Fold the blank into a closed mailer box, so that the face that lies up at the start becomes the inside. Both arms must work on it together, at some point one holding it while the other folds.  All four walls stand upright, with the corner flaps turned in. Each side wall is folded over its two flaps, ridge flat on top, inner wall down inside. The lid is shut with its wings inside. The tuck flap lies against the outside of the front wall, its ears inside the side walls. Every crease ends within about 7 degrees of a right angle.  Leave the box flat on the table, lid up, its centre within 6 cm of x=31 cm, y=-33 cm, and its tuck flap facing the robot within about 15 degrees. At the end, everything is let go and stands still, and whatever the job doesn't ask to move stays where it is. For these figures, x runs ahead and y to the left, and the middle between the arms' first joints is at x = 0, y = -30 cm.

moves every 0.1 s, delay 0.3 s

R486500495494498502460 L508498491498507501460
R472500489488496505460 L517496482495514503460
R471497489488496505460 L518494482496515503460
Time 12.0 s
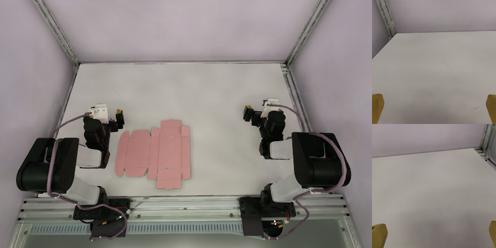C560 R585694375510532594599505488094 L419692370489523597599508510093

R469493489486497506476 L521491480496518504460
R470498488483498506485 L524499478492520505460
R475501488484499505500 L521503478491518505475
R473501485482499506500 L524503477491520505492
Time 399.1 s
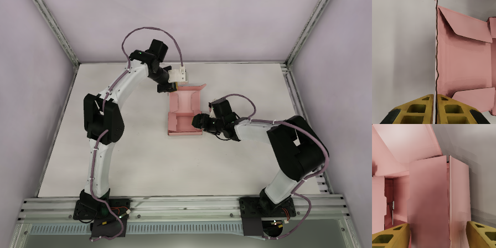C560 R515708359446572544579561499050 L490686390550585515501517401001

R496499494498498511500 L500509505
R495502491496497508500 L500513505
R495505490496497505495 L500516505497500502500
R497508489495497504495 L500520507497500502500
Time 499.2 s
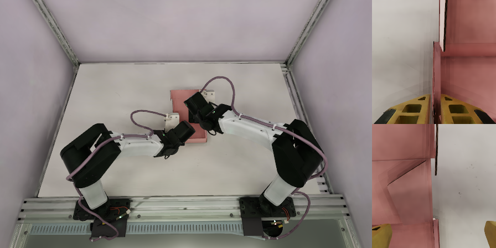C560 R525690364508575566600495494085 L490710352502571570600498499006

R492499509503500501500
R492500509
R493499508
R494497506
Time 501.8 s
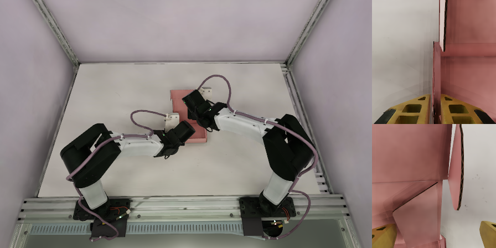C560 R523692370508572569600494494073 L490710352502571570600498499006

R500496490499500501492
R500495489499500501486
R500495488498500501490
R501494488498500501485
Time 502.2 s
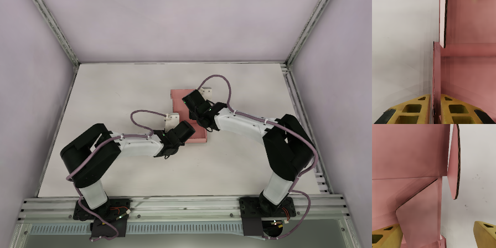C560 R523692370508572569600495494060 L490710352502571570600498499006

R501494488498500501489
R501495488498500500482
R501495489499500500487
R501495490499500500484
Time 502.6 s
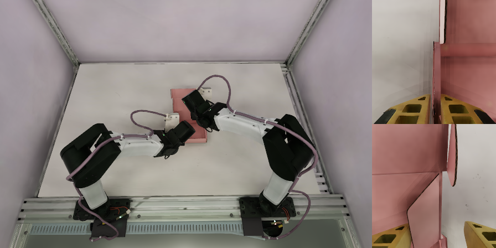C560 R523692370508572569600495494044 L490710352502571570600498499006

R502496492499500501490
R503497495499500500488
R504498497499500500493
R503498497
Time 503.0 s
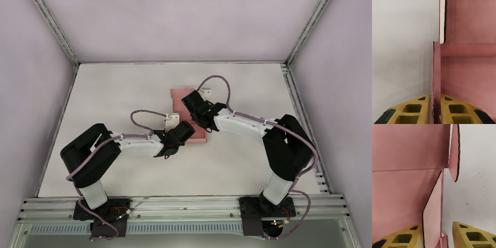C560 R522692369508573568600495494020 L490710352502571570600498499006

R503498497
R502497496
R502498496
R502498496
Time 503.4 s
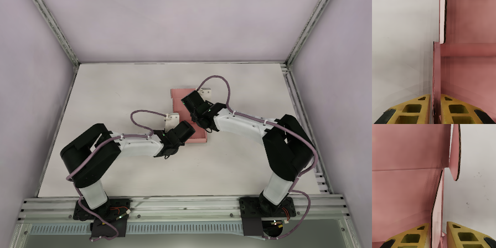C560 R522692369508573568600495494013 L490710352502571570600498499006

R502497496
R502498496
R502498496
R501498497
R501500498
R501502498
R500503498
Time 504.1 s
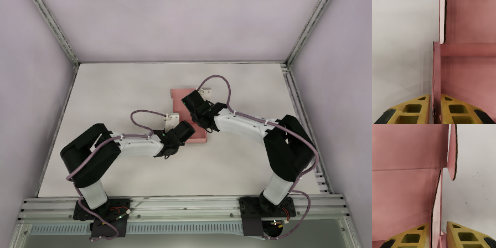C560 R523691369508572569600495494013 L490710352502571570600498499006

R500502499
R500502499
R501502499
hold
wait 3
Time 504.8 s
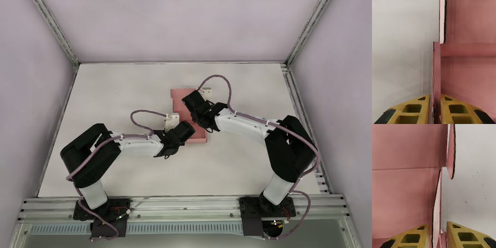C560 R523691368507573568600495495013 L490710352502571570600498499006

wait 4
R500500502
R500501504500501500500
R501502505
R501503506501502499500
R502504508
R502505509501503498500
R502505509501503498500
R501505509501502498500
R501505509501502498487
R501505509501502498487
R501505509
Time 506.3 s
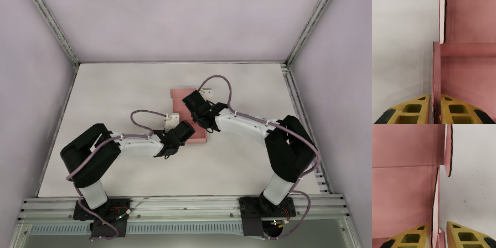C560 R523692368508573568600495494013 L490710352502571570600498499006

R501505508
R501505508
R501503507
R502502505
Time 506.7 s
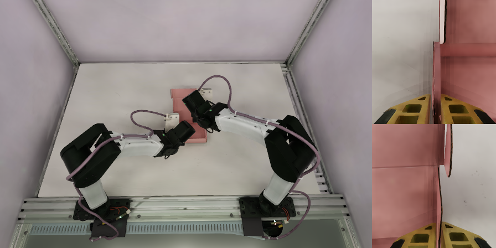C560 R523692369508573568600495494002 L490710352502571570600498499006

R502502504
R502502504
R502502503
R502502503
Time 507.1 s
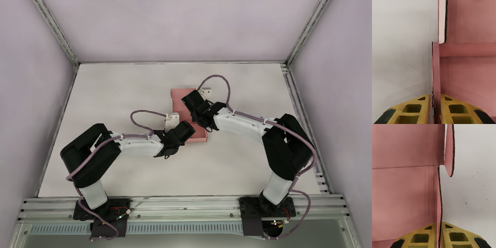C560 R523693370509573568600494494002 L490710352502571570600498499006

R502502502
R502502502
R502502502
R502501502
R502501501
L500500500499500500515
R501501500 L500500500500500500515
L500496496500500500509
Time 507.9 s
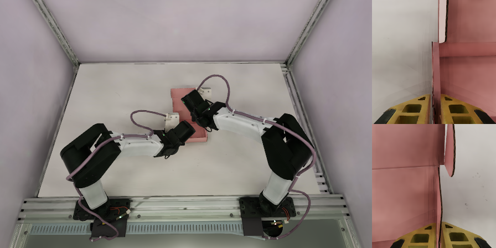C560 R523693370509573568600494493002 L490710353502571570600497499006

R501501498 L500492493
R501501496 L499488490
R501501496 L499483489
R501501496 L500479488
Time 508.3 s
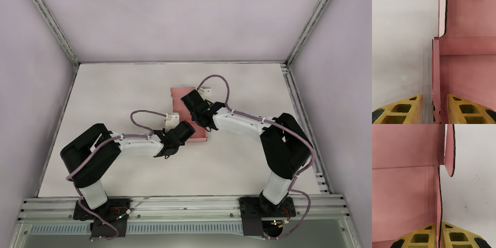C560 R523693371510572569599493492002 L490710352502571570600498499020

R501501496 L500477488
R501501496 L499477489
R501501496 L498477489
R501501496 L498480493
